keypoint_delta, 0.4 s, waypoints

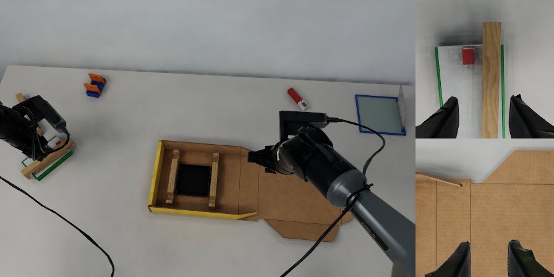R 151 688 297, 1 95 33, 100 1 -6, 25. L -388 739 359, 12 99 12, 70 1 -72, 35. Camera 821, 0 89 46, 100 0 0

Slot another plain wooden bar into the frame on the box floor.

R500500500496500500504500500 L504526502500499501507501494
